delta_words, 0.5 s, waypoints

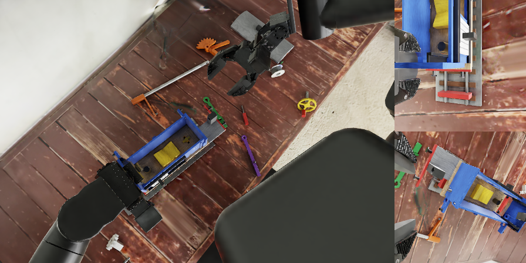R 67 746 355, -58 74 -34, -79 -40 47, 69. L -202 771 83, -17 96 21, -77 0 -63, 8. Camera 953, 0 96 27, 100 0 0

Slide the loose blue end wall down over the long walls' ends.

R tipaway 0 open 1 L down 12 away 1 tipaway 0 close 8
